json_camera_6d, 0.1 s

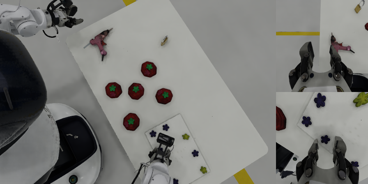R 105 272 1040, 16 -20 97, 93 37 -7, 45. L -274 -350 1044, 69 -31 65, 53 83 -17, 55. Camera 1107, 0 -20 -98
{"right": {"position": [0.105, 0.272, 1.040], "rotation": [0.343, -0.907, -0.245, 0.926, 0.369, -0.072], "gripper": 0.045}, "left": {"position": [-0.274, -0.350, 1.044], "rotation": [0.487, -0.463, -0.740, 0.535, 0.828, -0.167], "gripper": 0.055}}

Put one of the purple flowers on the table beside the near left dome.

{"right": {"position": [0.105, 0.272, 1.043], "rotation": [0.344, -0.906, -0.246, 0.926, 0.371, -0.072], "gripper": 0.046}, "left": {"position": [-0.274, -0.350, 1.044], "rotation": [0.487, -0.463, -0.740, 0.535, 0.828, -0.167], "gripper": 0.056}}
